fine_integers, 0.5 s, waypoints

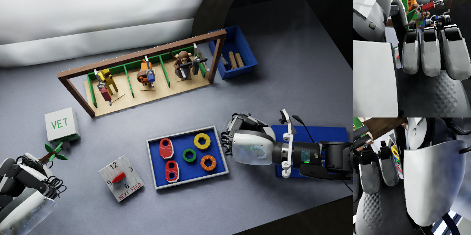R 416 -189 15, 64 -8 -77, -12 -99 0, 35, tips 22 104 81, 26 46 88, 23 74 8, 41 72 -2, 58 70 -13. L 388 310 150, 80 20 -57, 20 -98 -5, 12, tips 34 -90 68, 36 -56 74, 15 -76 6, 30 -74 -6, 46 -72 -18. Camera 225 27 636, 36 -7 -93, -20 -98 0
41603,-18937,1462,29051,-1774,10554,3541,2235,10397,8054,2599,4564,8797,2318,7440,803,4052,7201,-229,5770,6962,-1306,38803,31011,14958,-26575,-2415,-13776,1196,3447,-9030,6758,3572,-5584,7439,1488,-7585,567,3012,-7422,-558,4556,-7242,-1791

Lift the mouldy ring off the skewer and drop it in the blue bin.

41549,-18980,5242,29065,-1688,10593,2022,2235,10404,8055,2598,4563,8798,2318,7440,803,4051,7201,-231,5771,6963,-1305,38696,30822,14991,-26621,-2400,-13794,0,3486,-9093,6735,3580,-5505,7469,1488,-7585,567,3007,-7420,-564,4556,-7242,-1791
